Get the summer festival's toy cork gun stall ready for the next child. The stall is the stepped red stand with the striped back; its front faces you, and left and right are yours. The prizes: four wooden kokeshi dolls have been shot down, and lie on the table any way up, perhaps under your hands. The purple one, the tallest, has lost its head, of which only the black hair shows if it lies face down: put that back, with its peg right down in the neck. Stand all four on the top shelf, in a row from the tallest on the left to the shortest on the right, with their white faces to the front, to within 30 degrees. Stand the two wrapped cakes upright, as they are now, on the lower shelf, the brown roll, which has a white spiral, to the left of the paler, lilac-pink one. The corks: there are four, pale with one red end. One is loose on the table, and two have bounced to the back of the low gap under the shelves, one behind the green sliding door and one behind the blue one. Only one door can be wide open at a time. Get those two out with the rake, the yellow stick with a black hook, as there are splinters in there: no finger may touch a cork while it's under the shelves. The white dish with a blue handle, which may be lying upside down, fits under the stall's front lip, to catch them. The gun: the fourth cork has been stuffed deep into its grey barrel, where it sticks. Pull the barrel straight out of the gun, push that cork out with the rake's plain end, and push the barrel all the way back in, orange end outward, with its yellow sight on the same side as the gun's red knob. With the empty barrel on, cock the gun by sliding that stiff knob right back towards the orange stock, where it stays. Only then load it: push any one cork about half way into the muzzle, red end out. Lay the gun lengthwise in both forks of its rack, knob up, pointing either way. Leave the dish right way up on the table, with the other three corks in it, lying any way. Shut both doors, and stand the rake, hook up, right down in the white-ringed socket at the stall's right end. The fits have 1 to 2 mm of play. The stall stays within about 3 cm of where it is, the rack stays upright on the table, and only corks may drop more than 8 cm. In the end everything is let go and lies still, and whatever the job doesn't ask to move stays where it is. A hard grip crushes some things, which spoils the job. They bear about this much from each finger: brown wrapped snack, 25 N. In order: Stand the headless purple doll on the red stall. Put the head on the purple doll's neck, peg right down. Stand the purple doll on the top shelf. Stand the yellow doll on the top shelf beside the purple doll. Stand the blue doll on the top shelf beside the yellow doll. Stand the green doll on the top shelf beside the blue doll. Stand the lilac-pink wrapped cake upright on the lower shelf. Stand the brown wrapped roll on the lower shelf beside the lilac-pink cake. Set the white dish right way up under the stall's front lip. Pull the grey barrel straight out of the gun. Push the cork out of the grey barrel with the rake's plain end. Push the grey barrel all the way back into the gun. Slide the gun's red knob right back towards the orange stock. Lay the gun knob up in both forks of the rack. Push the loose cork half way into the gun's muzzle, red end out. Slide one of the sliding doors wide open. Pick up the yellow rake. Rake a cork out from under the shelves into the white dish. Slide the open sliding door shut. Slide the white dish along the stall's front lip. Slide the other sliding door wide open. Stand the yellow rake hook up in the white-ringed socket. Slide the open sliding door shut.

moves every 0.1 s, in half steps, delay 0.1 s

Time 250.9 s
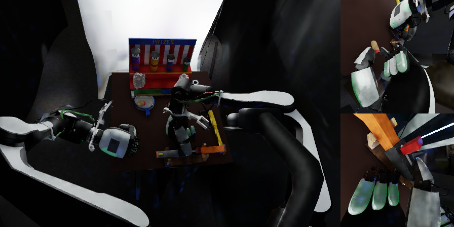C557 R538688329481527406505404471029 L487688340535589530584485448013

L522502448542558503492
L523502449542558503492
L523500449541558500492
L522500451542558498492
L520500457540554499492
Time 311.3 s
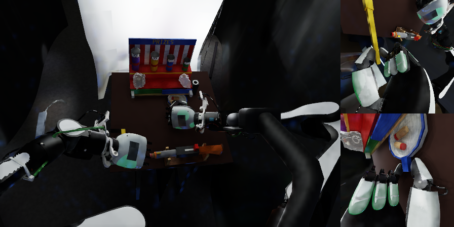C557 R534698379496596526599500513026 L485673314493598484599508508009

R500500500500500500505
R502500501500500500505
R500502500499500502505
hold
R500492497
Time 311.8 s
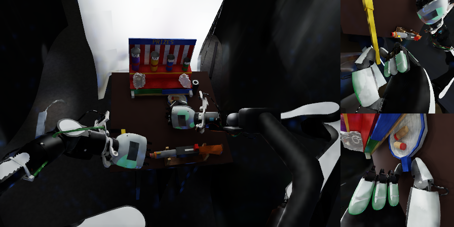C557 R534698379496597526599500513027 L485673314493598484599508508009

R498482496
R501466498
R501454498
R511458506507500501500
R520466516512502502500
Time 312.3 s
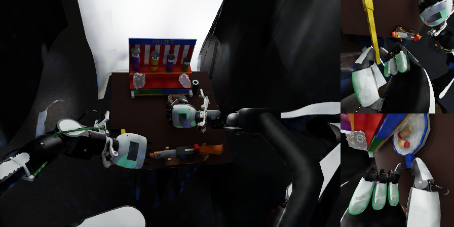C557 R534693377496597525599500514027 L485673314493598484599508508009

R537478527517502501500
R543484532519502502500
R543490530516502503500
R538494526514502501500
R529494521512502502500
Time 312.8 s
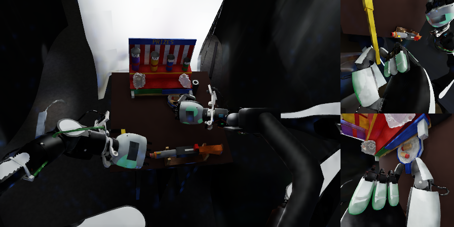C557 R540687383494592539599500514027 L485673314493598484599508508009

R521496515509502502500
R518496512509500502500
R517496511507500501500
R515496510506500502500
R514496511506502502500
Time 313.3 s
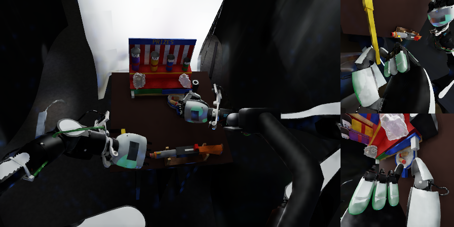C557 R545687385494589545599500514027 L485673314493598484599508508009

R516496513507502501500
R511498509
R506500505
R502500501
hold
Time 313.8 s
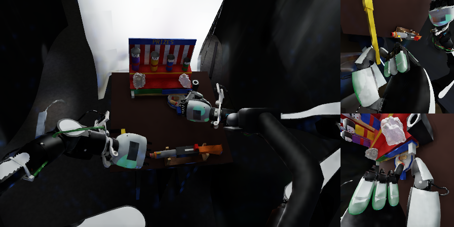C557 R547686387494587549599500513027 L485673314493598484599508508009

hold
hold
R499504507
R500506516
R498512532
R491518539
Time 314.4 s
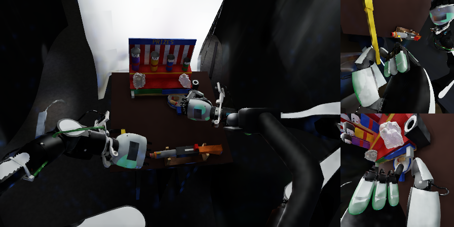C557 R548687390494587549599499512027 L485673314493598484599508508009

R488518537
R486514530
R466508514
R449504500
R428500490
